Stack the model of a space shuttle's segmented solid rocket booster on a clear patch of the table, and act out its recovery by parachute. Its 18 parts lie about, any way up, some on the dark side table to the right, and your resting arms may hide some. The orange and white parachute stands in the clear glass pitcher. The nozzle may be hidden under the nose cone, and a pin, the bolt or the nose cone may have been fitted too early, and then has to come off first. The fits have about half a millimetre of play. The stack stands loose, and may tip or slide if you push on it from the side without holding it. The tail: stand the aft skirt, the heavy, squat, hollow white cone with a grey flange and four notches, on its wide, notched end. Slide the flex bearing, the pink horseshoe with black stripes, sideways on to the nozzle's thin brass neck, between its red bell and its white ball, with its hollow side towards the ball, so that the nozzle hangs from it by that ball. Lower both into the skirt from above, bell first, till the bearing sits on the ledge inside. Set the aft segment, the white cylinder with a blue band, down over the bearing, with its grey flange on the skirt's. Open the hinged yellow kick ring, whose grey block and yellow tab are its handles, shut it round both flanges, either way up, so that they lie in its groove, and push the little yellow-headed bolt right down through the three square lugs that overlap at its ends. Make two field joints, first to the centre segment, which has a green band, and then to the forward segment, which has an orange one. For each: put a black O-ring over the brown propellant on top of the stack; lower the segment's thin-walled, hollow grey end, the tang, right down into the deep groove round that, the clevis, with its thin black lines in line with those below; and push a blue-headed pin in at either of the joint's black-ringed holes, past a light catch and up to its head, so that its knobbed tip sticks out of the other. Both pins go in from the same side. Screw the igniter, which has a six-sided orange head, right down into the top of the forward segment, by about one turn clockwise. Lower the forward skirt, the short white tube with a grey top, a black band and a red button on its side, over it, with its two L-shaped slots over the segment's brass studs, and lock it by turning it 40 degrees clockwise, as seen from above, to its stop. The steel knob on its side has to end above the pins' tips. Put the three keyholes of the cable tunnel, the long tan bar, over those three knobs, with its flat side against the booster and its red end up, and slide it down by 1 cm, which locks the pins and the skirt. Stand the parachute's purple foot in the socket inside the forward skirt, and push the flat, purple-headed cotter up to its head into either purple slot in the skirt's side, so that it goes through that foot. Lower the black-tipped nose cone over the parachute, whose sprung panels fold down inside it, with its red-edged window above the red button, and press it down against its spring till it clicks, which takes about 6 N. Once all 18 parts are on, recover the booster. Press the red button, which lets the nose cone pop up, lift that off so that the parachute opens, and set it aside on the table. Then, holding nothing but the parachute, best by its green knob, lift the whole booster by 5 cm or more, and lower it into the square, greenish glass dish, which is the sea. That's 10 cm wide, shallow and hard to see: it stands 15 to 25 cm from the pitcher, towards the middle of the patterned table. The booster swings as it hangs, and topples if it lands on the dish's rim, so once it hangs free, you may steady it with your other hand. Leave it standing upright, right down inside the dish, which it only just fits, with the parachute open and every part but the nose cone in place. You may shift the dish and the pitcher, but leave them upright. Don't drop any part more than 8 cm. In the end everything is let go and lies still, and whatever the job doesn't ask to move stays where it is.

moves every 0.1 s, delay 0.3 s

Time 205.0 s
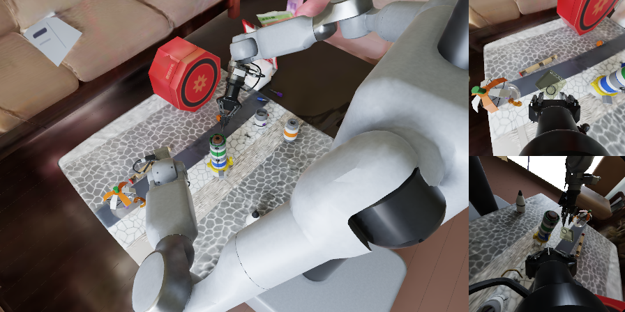C555 R487718431473576441404473510003e583618451 L444739386484589543594500535048e477635274

L503499502
L503499502
L503499502
L503499502
L502499502
L502499502
L502499502
L502500501
L501500501
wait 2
Le490488503
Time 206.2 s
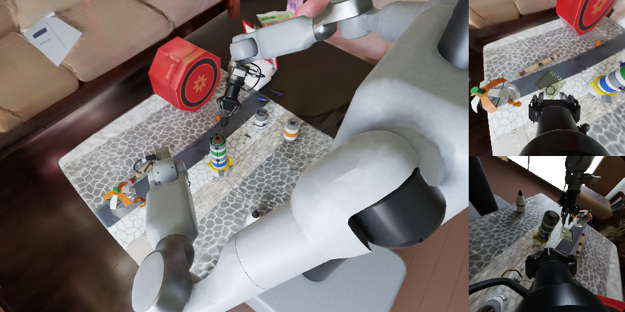C555 R487718431473576441404473510003e583618451 L444739386484589543594500535048e475633275

Le481477507
L497500498e478472509
L498500498e479472512
L498500498e480471514
L498500498e481471516
L498500498e487480512
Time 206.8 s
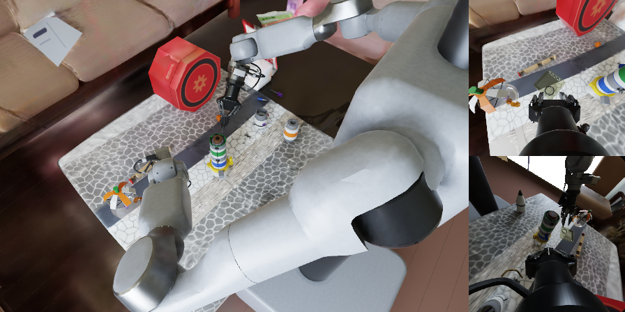C555 R487718431473576441404473510003e583618451 L445739387485588544593499535048e468624279

hold
hold
hold
hold
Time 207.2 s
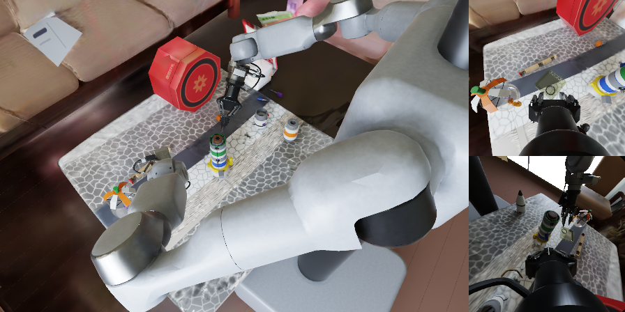C555 R487718431473576441404473510003e583618451 L444739386484589543594500535048e464618282

hold
hold
hold
L498506504
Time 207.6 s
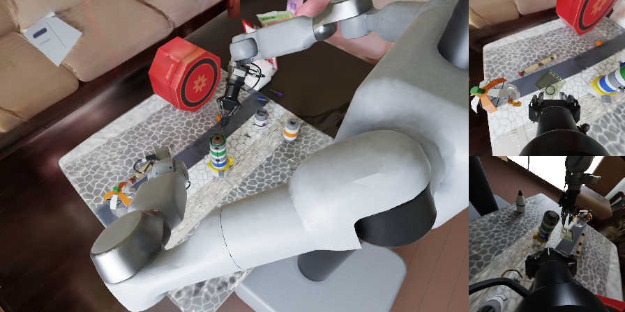C555 R487718431473576441404473510003e583618451 L444739386484589543594500535048e464618283

L497512508501498500500
L497515508
L498515504
L497511505500498500500
L498509503
L499508502e500500509
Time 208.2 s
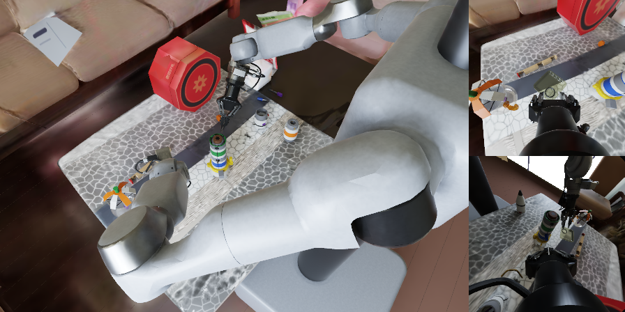C555 R487718431473576441404473510003e583618451 L443744389483588544593500536048e464620286

L497506502e499499508
L498507501
L498507501
L500507500
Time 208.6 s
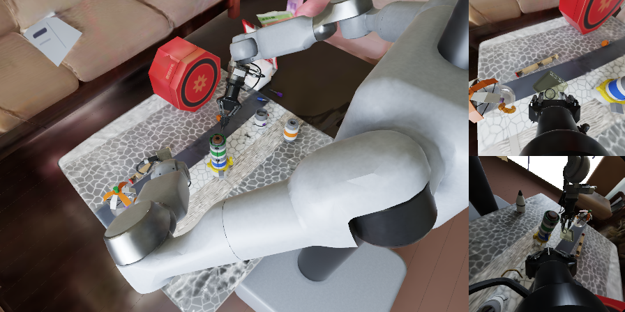C555 R487718431473576441404473510003e583618451 L443747391483588544593500538048e465622290

L501506498
L501504498
L501502498
L501502498
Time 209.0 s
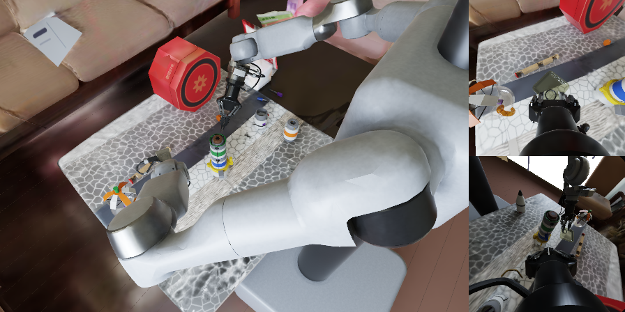C555 R487718431473576441404473510003e583618451 L442748392482588544593500538048e465622291

L501502498499500499460
L502502498499500499460
L501501499500500499463
L501501499500500500463
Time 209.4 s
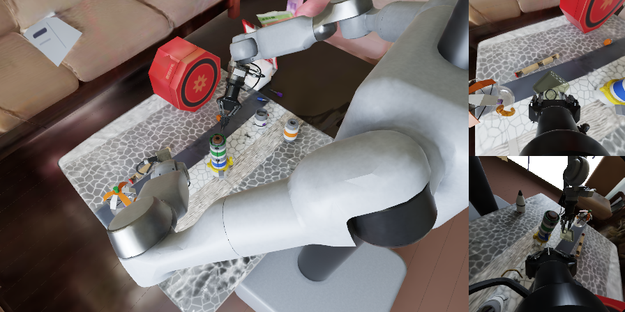C555 R487718431473576441404473510003e583618451 L442749391482588543593500538038e465622292

L501501499500500500463
hold
L501502499
L501502499
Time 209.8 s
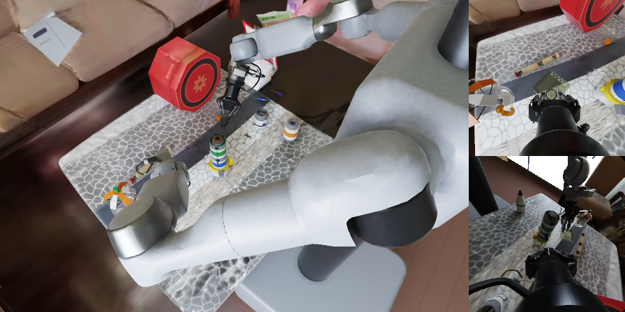C555 R487718431473576441404473510003e583618451 L442749391483588544593500538038e465622291

L501502499
L501502498
L501502498
L501501498
L501501498
L501501498
L500501498
L500501498
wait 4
L500487499
L500473499
L506454508502500500490
L514442515504499500490
L523437519505499499490
L526436519506499499490e491474487
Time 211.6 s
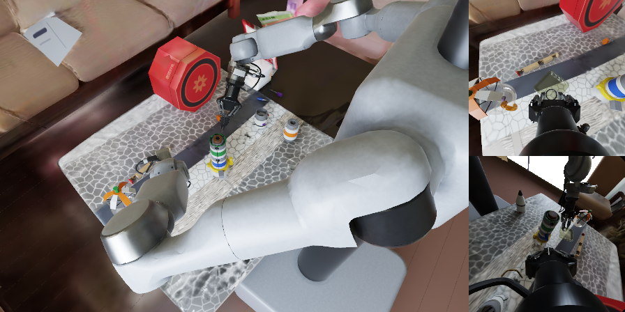C555 R487718431473576441404473510003e583618451 L445738390483589543592500539038e463617286

L527434519506500500490e491473490
L528436516505500500490
L531441515504500500490
L530441519504499500490
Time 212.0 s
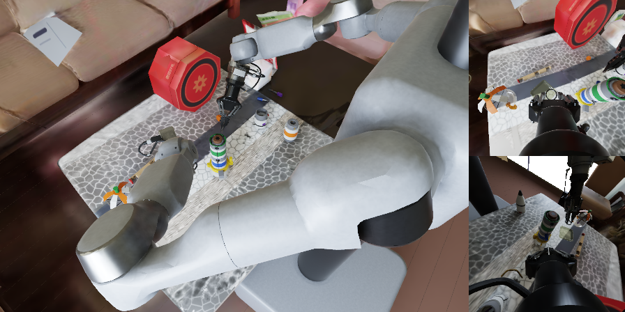C555 R487718431473576441404473510003e583618451 L454715395483586547591496541038e460609281

L539457522501499500490e493488521
L546471525498499501490e493493539
L550489523495500501490
L546499520494499501490
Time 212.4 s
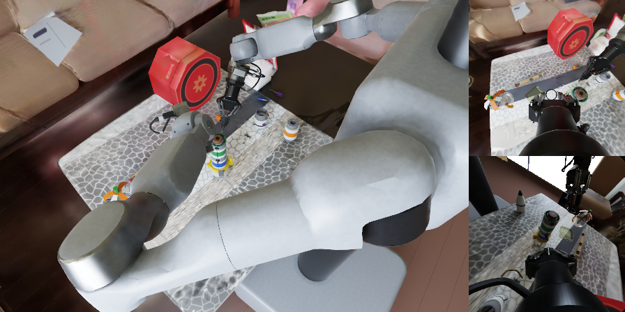C555 R487718431473576441404473510003e583618451 L468697401481586547590495544038e459605285

L533502516495499501490
L524501513
L508499507e500496515
L503499503e499494508
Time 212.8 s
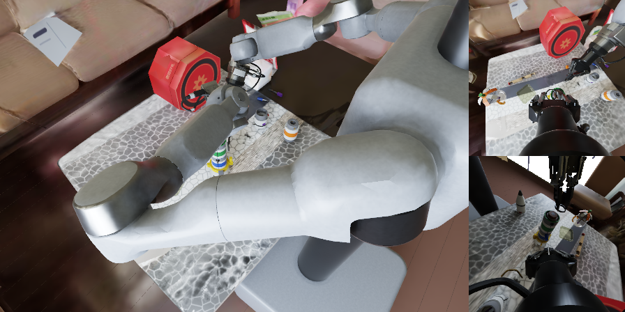C555 R487718431473576441404473510003e583618451 L484696407480589541589499545038e458606297

L498498501
L500499502
L500499502
L500499502
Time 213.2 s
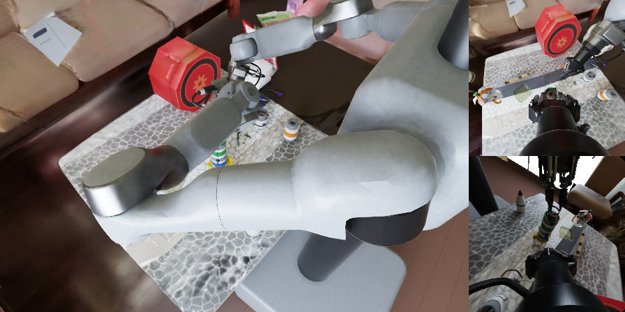C555 R487718431473576441404473510003e583618451 L486696408480589540589500546038e458606303

hold
L500498501
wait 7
L499502500
L499503501
L498504501
L499504501
L500505500
L501505500501500500490
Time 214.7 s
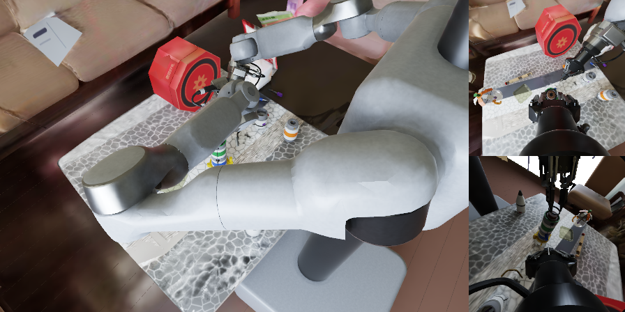C555 R487718431473576441404473510003e583618451 L485696409479589541589500546038e458606303

L501505500
L502504499e499497503
L501505499e499496504
L500504501
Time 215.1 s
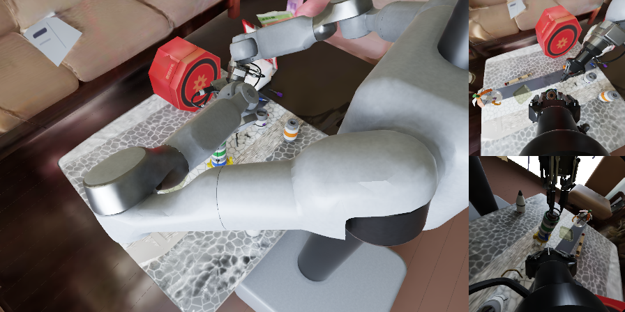C555 R487718431473576441404473510003e583618451 L485698409479589542589500546038e458606303

L500506501
L500506502
L501505501
L501503500
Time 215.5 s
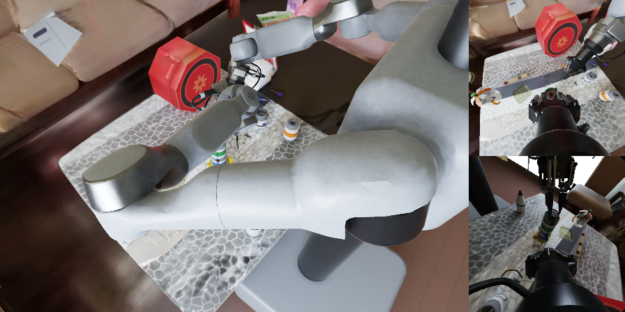C555 R487718431473576441404473510003e583618451 L485699409479588542589500546038e458605304

hold
hold
hold
hold
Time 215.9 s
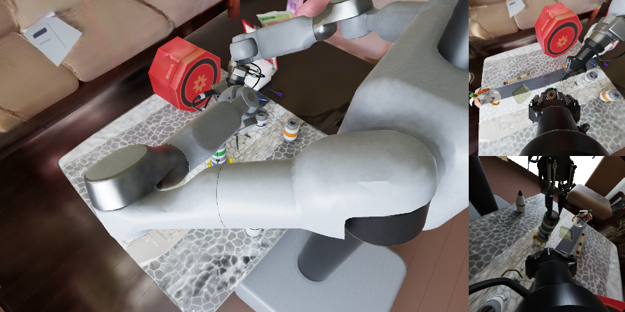C555 R487718431473576441404473510003e587617452 L485700409479589541589500546038e458606304

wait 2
R513496497498507500540 L500500500500500500520
R526493495497515501540 L500500500500500500520
R547490489495523502540 L503486493500500500518
R556484479493527503540 L506472486500500500506
R563483475492528503536 L505478479510506503500
R559481474492528504523 L504492475519511506500
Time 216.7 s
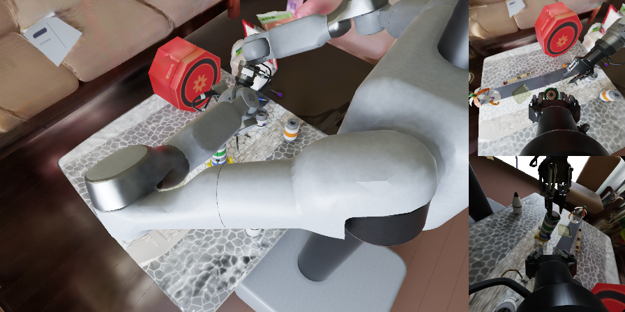C555 R496716432458574447410472532044e603614454 L486700408479589541589500546056e458605300

R561482475492529503509 L508518454521514506500
R561482476492529503500 L511527451524516506500
R560485477492529503500 L508530451521514505500
R560489480492529502500 L506530454517512505500
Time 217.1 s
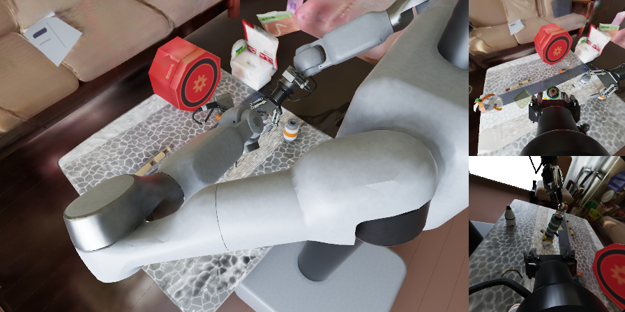C555 R520710427434566465435473571080e637602453 L486694401479573565595498532056e459604282

R554497487492530503500 L500521469512508504500
R549505495492530504500 L498519477506505502500
R542518506492530505500 L498508490503502502500
R538527517492531505500 L498505494
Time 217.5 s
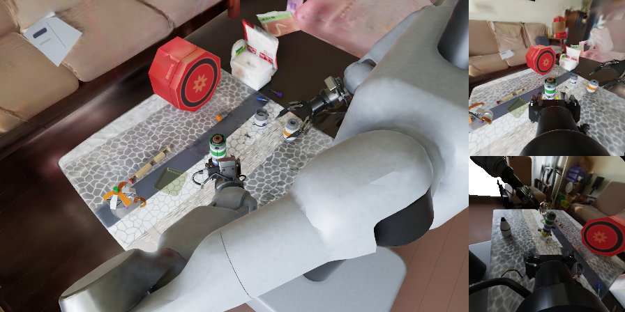C555 R545705423419559496480479596080e654591447 L489703385489549586599499513056e465605262

R531538526492531506500
R527545533493531506500
R522543532495527505500
R519538528496523505500
